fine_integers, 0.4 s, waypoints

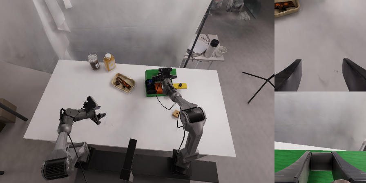R 534 -172 199, 93 11 -35, 12 -99 0, 28. L 221 210 171, 46 -53 -71, -75 -66 0, 55. Camera -150 -30 1059, 51 2 -86, 6 -100 1
53372,-17217,19887,-25254,-1511,-17453,2809,22085,20964,17118,24031,-10928,9928,5473

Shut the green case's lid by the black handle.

43328,-18309,12803,-26231,-1509,-16049,0,22083,20965,17112,24033,-10955,9935,5484
